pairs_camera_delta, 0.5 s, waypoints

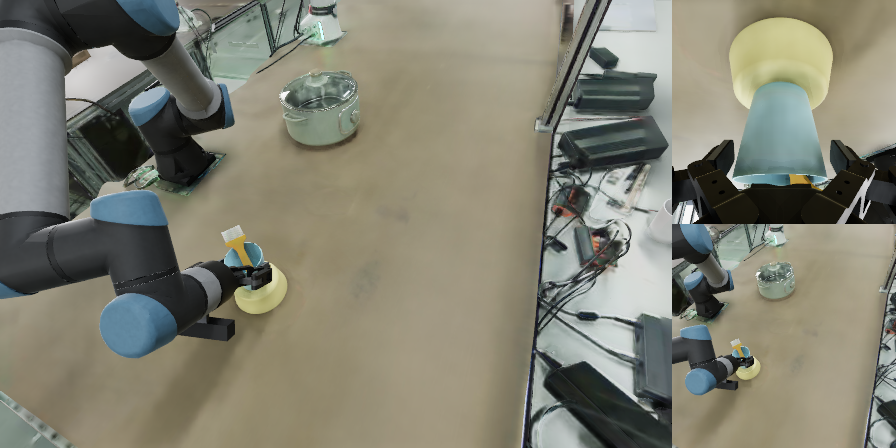R -181 83 674, 19 -13 97, -98 -6 18, 85. Camera 650, -11 -65 -75

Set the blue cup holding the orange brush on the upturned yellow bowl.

position x=-7 y=+4 z=-36 rotation rx=+0.1 ry=+0.2 rz=+0.0 grip=+1
